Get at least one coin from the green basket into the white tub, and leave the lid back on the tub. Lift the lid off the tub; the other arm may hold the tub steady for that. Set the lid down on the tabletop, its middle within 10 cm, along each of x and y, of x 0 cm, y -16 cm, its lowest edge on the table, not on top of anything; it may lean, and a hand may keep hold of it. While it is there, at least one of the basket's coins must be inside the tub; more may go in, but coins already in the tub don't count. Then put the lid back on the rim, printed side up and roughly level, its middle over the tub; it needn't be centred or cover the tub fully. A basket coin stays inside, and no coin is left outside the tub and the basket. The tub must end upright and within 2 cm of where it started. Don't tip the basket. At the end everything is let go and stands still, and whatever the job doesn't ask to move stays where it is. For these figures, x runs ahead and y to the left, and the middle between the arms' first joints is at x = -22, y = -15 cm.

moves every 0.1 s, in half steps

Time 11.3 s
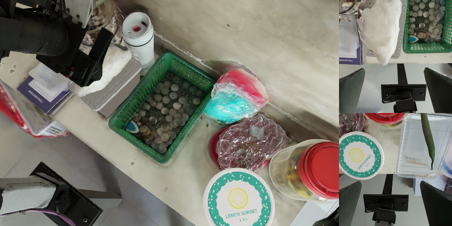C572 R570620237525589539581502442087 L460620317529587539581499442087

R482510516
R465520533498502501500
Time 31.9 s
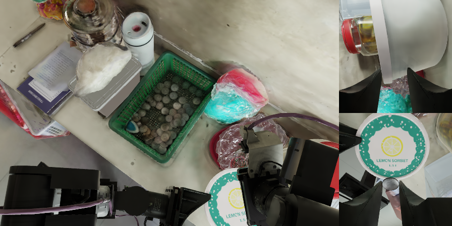C572 R541647252494597524599501517024 L522679251596522480479598504037

L508498497500498500485
L503492498500498500485
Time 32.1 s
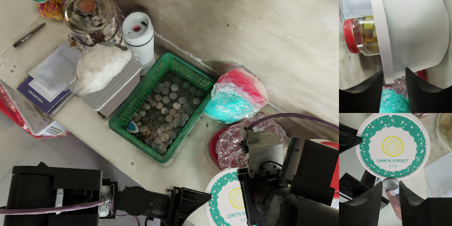C572 R541647252494597524599501517024 L523678251596520481480598505027

L499490498500498503480
L494492499499498506488
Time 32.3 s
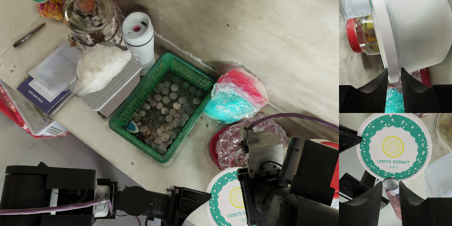C572 R541647252494597524599501517024 L523676252596520481480598505016

L494488499498498504482
L492490499498498504488
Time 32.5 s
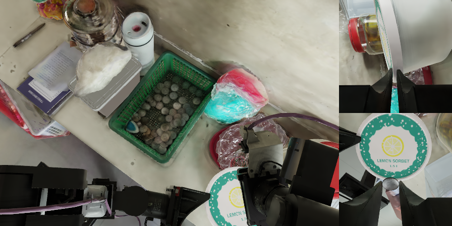C572 R541647252494597524599501517024 L523675252596520481480598505005

L492496499498498504495
L494498499
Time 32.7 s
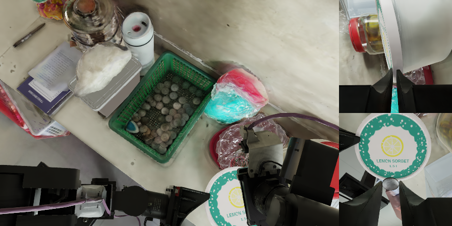C572 R541647252494597524599501517024 L523674252596521481480598505005

L494490499
L494478499
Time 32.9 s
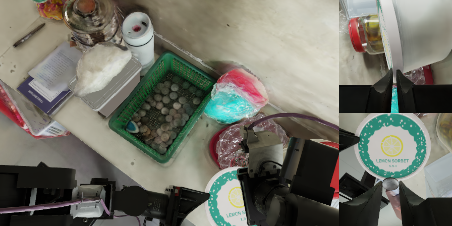C572 R541647252494597524599501517024 L522674252596522481479598505005

L494456499
L499436498
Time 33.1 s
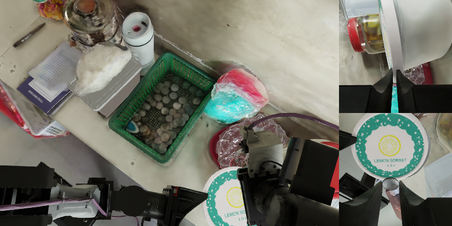C572 R541647252494597524599501517024 L521673252595524481476597505004

L503416498498498494497
L509400499497498490497
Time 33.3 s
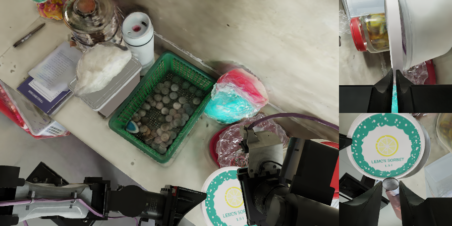C572 R541647252494597524599502517024 L520670252594527481474596505003

L512418499497498490498
L510442497497498490498
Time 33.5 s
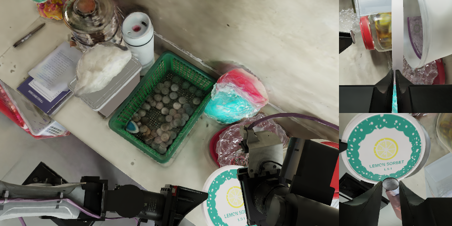C572 R541647252494597524599502517024 L520663252595525481476597505002

L509468499497498492499
L509476499498498494499
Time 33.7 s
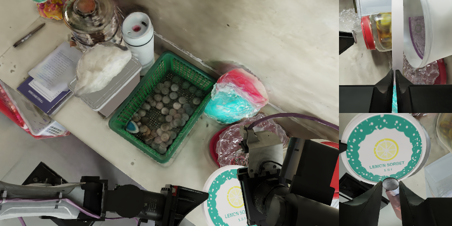C572 R541647252494597524599502517024 L520663252595525481476597505002

L509476499498498494499
L508476497498498494499
L507476500
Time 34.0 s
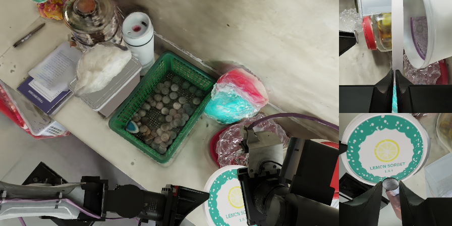C572 R541647252494597524599502517024 L521662251595523481477597505002

L504480499
L503490500
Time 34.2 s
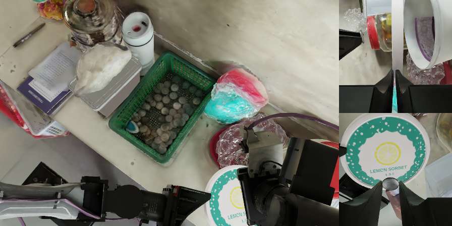C572 R541647252494597524599502517024 L521660251596522481478598504002

hold
hold
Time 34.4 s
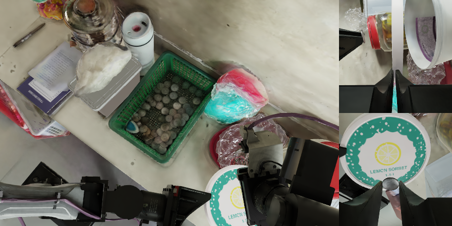C572 R541647252494597524599502517024 L521660251596522481479598504002

hold
L482486503500500507499
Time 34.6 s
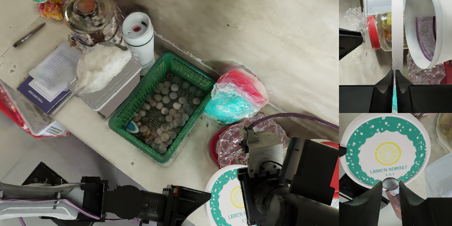C572 R541647252494597524599502517024 L521661251595524481476597504002

L463472507501500512499
L448440510503500508499
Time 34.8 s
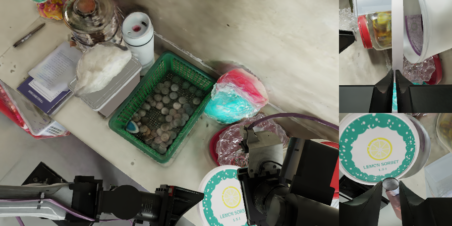C572 R541647252494597524599502517024 L516660252593531481469595504002

L447422512505500506499
L445424516506500508499
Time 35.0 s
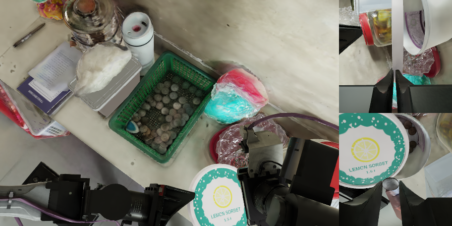C572 R541647252494597524599502517024 L512656252592535482465594505002

L468442514
L467446512505502506499
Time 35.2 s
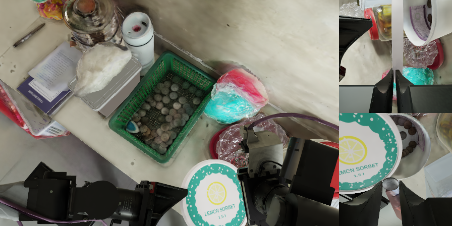C572 R541647252494597524599502517024 L507650253591538483463593505002

L455456510505504521499
L451446511507506520499
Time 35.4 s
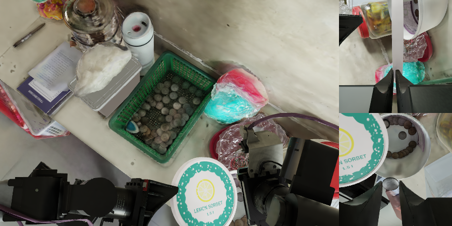C572 R541647252494597524599502517024 L503650254587546484454589506002

R500510500 L454426509507506517499
R500520500 L449434508508508524499
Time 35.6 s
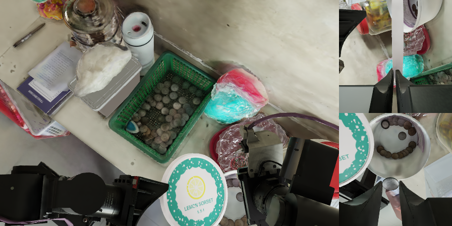C572 R542648252495597524599501517024 L497642256583554485446584507002

R500520497 L464448504506508518499
R500542497 L477460502506508515499
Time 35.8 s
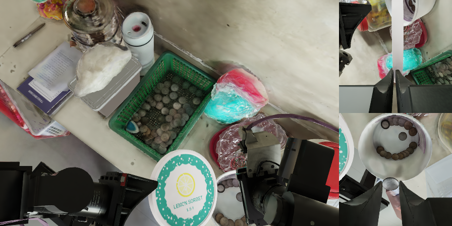C572 R542651252494597524599502516024 L492636257580558486443581509002

R502562499 L478482501505508524499
R501574492 L478490504506506528499
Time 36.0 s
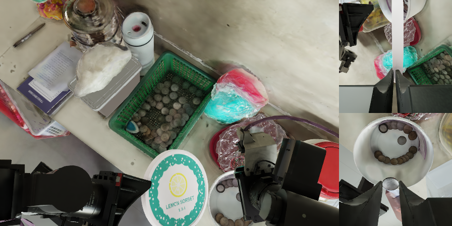C572 R542658253494597524599502516024 L489635257575565486436576511002

R500572490 L491502504506504525499
R501570492 L500518503506504522498
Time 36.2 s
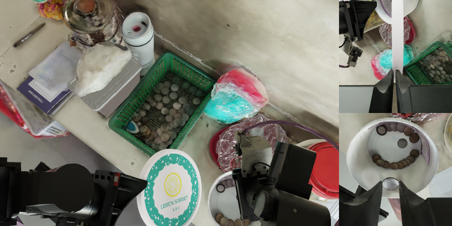C572 R542663253494597523599502516024 L488634257571569486432573511002

R501572492 L502536503508502524499
R501544492 L502530503506502518499
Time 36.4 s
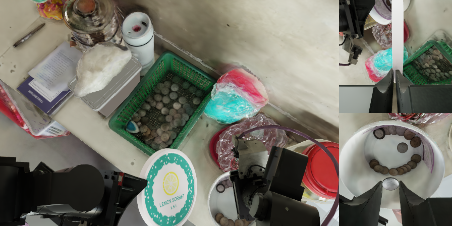C572 R543671252494597523599502515024 L488637257565575488426567512002

R500546493 L513546501505504514499
R502558499 L520564497503504515499
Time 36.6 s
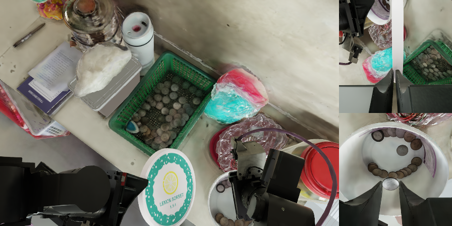C572 R543675253495597525599501515024 L489639258564576488425565513002

R501576494 L526590496504504519499
R500556490 L515586497504502522499
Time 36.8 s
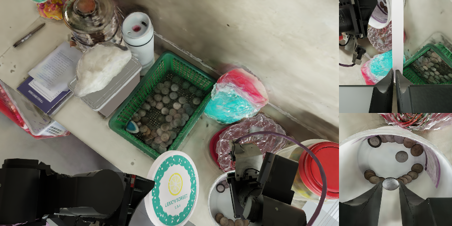C572 R543681252495597525599501515024 L491644257561578488423562514002

R499546491 L513588498503502518499
R500540497 L519592496502500513499
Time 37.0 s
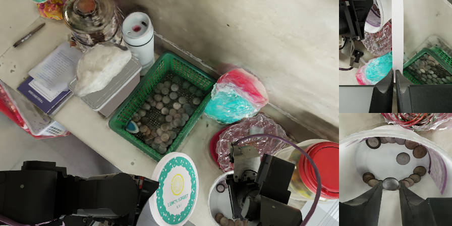C572 R543684252495597525599501515024 L493648257559580489421560515002

R500548497 L521604495501500514499
R499536491 L509586496499500516499
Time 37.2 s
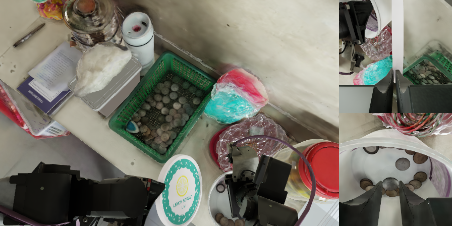C572 R543689252495597525599501515024 L496655257557581489420558515002

R499522491 L505582496501500514499
R500512497 L509576496500500510499
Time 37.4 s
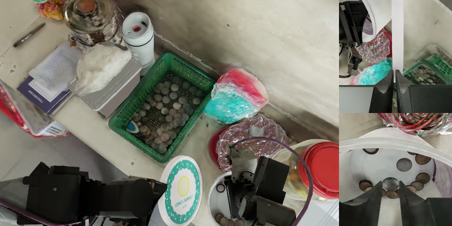C572 R543690251495597524599502515024 L497658257557582490420558515002

R500510500 L502568496499500513499
R499508498 L492554499499500513499
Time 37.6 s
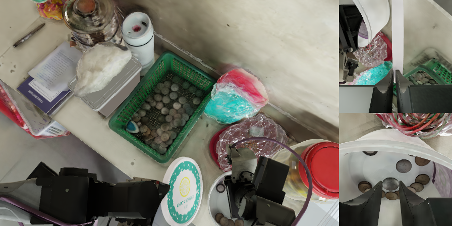C572 R543691252495597525599501515024 L498663256555583490419556515002

R499504498499496498514 L492532499499500508499
R499504498500496500514 L493528498499502506499
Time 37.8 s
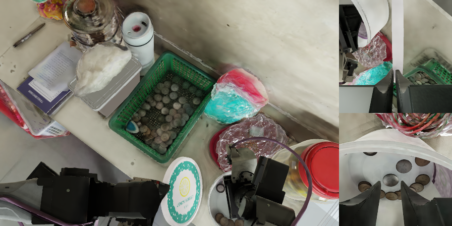C572 R543691252495597524599501515033 L498663256555583490419556515002

R499504498500496500509 L493528498500502507499
L493528498500502507499
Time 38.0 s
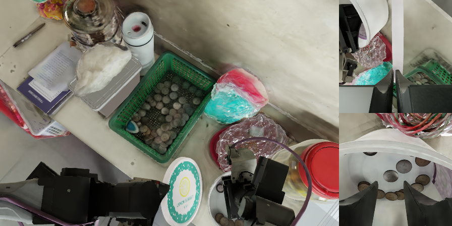C572 R543691252495597524599501515037 L498664256555583490418556515002

L493524498499502506499
L494516499
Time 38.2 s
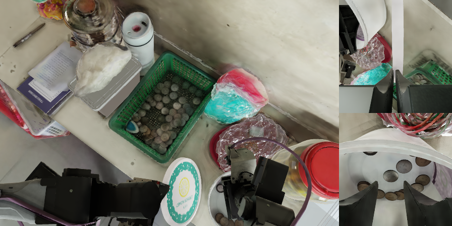C572 R543691251495597524599501516037 L498665256554583490418555515002

R500470500 L494514499
R500440500 L493512498
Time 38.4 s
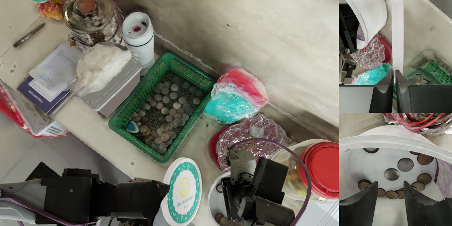C572 R542691249493598520599503516037 L498665256555583490418556516002

R503410510 L493512498
R511408532515500494500 L493512498
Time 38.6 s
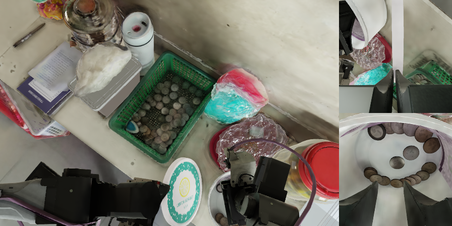C572 R542686248492598517599505516037 L498665256555583490418556516002

R512400533518500494500 L493510498
R508398524514500495500 L494510499
